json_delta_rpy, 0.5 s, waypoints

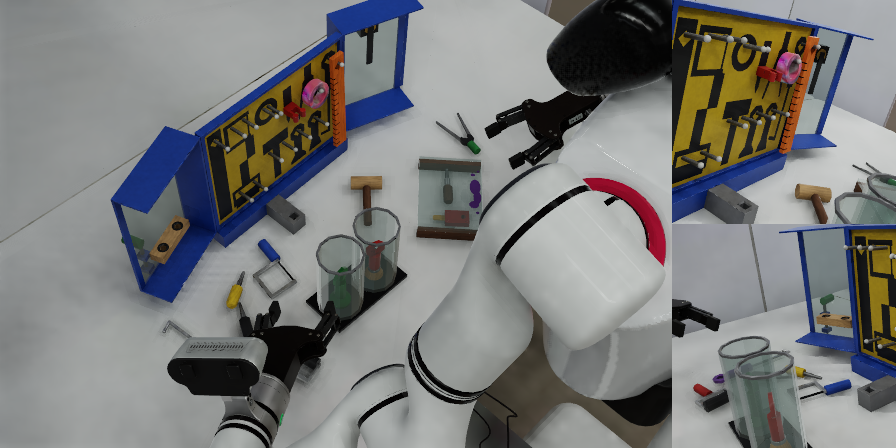R 284 -173 133, 35 88 -33, 90 -41 -14, 64. L 283 221 133, 48 -81 -32, -78 -57 26, 64. Camera -146 582 1050, 43 -42 -80, -70 -72 0

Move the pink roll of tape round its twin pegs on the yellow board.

{"right": {"position": {"x": 28.5, "y": 24.7, "z": 11.1}, "rotation": {"roll": 8.7, "pitch": -8.6, "yaw": -16.3}, "grip": 0.91}}
